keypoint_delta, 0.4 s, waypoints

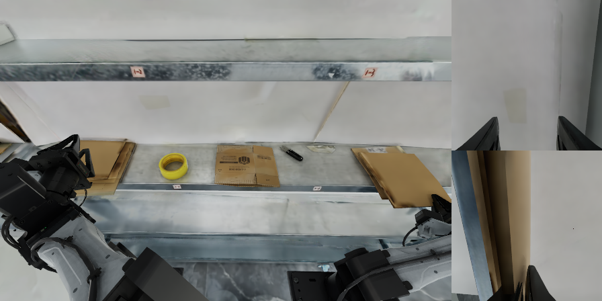R 621 523 313, 2 2 100, 1 -100 2, 6. L -348 310 332, -16 0 99, -1 -100 0, 43. Camera 547, -1 70 71, 100 1 0

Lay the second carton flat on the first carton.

R497506501498494499498507499 L500500500499497500500506499
